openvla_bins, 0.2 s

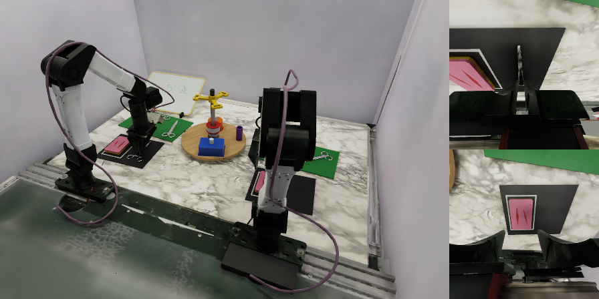R 143 54 906, 10 59 80, 95 19 -25, 81. L -324 4 1096, -1 81 59, 94 20 -26, 17. Camera 673, 0 -80 -59

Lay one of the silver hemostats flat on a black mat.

128 128 128 128 128 128 236 128 128 128 127 128 128 0
